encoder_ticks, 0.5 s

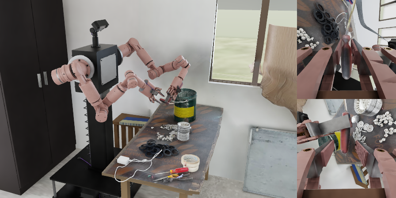R joints -66 113 89 -114 18 96 58, 402 28 280, 38 67 -64, -32 -55 -77, 44. L joints -138 -95 103 -69 -67 87 -20, 449 28 263, -18 -81 -56, -28 -50 82, 18. Camera 939 -1676 929, -32 88 -34, 94 34 0
1292,3337,3060,748,2257,3138,2703,44,477,962,3221,1259,1290,3035,1816,18

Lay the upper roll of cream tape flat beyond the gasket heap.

1346,3183,3119,788,2337,3182,2531,44,399,1052,3216,1307,1228,3162,1974,0
